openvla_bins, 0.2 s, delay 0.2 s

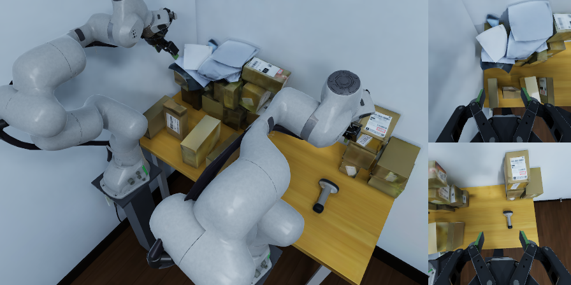R 383 -32 962, 29 29 91, 78 47 -40, 88. L -189 -371 1243, 30 28 91, 80 44 -40, 88. Camera 1113, 0 -65 -76

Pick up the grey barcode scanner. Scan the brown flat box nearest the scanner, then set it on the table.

135 141 143 128 127 127 204 135 147 138 114 119 136 255
